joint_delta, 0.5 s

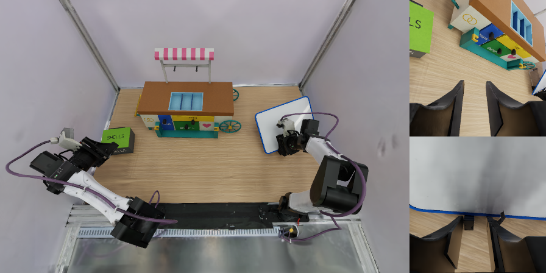R joints -17 83 42 -24 -20 -37, 290 -356 36, 49 21 -84, 42 -91 2, 33. L joints 62 52 52 -54 64 6, 211 378 244, 92 -20 -34, 9 -74 66, 28. Camera -116 13 863, 51 2 -86, -1 -100 -2

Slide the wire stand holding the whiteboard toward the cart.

R502502468529505514497 L500500500500500500499
